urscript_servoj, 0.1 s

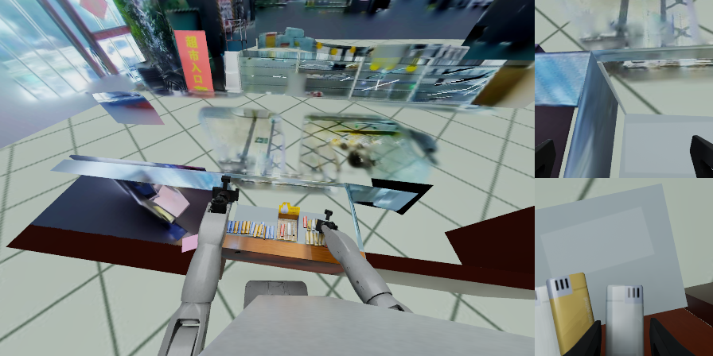R joints 3 -17 17 69 -48 -30 -30, 479 -289 21, 40 -14 -91, -32 -95 0, 32. L joints -6 10 0 -97 0 39 0, 596 293 277, 79 9 -61, -2 -99 -17, 89. Torso joints -30. Base. Camera 160 60 1003, 58 1 -81, 1 -100 -1
servoj([0.0506, -0.2977, 0.2960, 1.2124, -0.8353, -0.5322, -0.5255]) # right
rq_move(165) # right
servoj([-0.1020, 0.1685, -0.0085, -1.6886, 0.0002, 0.6839, -0.0058]) # left
rq_move(2) # left
set_torso([-0.030])
set_base([0.000, 0.000, 0.0000])

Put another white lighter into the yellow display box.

servoj([0.0449, -0.2949, 0.2974, 1.2030, -0.8332, -0.5265, -0.5226]) # right
rq_move(255) # right
set_base([0.000, 0.000, -0.0004])
